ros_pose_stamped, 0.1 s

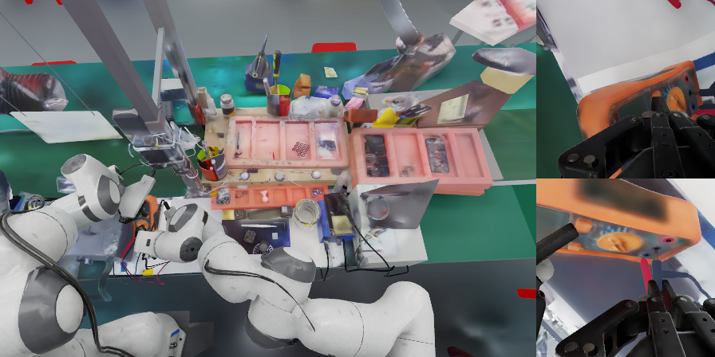R 309 429 76, 23 72 -65, -71 -34 -62, 8. L 395 409 113, -11 -15 -98, -93 36 5, 0. Camera 75 -38 1141, 40 0 -92, -3 -100 -1
right_pose: {position: {x: 0.3088, y: 0.4287, z: 0.0757}, orientation: {x: -0.816, y: 0.401, z: 0.064, w: 0.411}}
right_gripper: {position: 0.0077}
left_pose: {position: {x: 0.3951, y: 0.4094, z: 0.1131}, orientation: {x: 0.565, y: -0.820, z: 0.032, w: 0.087}}
left_gripper: {position: 0.0000}

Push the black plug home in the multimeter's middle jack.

right_pose: {position: {x: 0.3097, y: 0.4279, z: 0.0745}, orientation: {x: -0.817, y: 0.400, z: 0.065, w: 0.411}}
right_gripper: {position: 0.0000}
left_pose: {position: {x: 0.3938, y: 0.4074, z: 0.0911}, orientation: {x: 0.565, y: -0.820, z: 0.034, w: 0.082}}
